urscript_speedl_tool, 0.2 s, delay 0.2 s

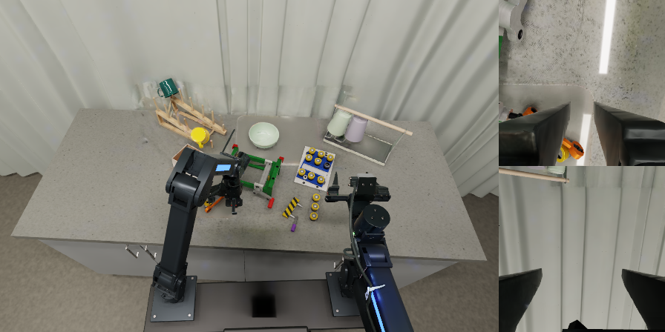R 301 705 441, 4 8 100, -100 4 3, 86. L -49 977 488, 5 100 -5, 0 -5 -100, 23. Camera 1059, 0 83 56, 100 0 0

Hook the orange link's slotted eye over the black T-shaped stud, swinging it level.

speedl(in_tool([0.000, 0.000, 0.000, 0.00, 0.00, 0.00]), a=5) # right
rq_move(0) # right
speedl(in_tool([-0.047, -0.130, 0.035, -0.09, -0.37, -1.14]), a=5) # left
rq_move(187) # left
